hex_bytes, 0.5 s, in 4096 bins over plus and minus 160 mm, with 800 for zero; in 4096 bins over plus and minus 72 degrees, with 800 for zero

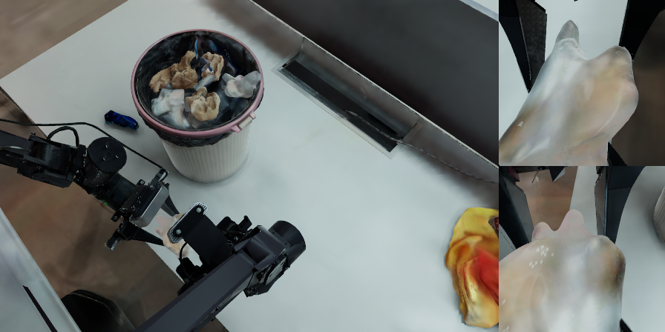R -100 722 220, -63 65 43, 63 10 77, 57. L -143 727 251, 75 53 -40, -47 -1 -88, 48. Camera 866, 0 88 47, 100 0 0

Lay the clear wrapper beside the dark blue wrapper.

7F98067F07F77FE8010007FC8067FA7F77FF804F3F
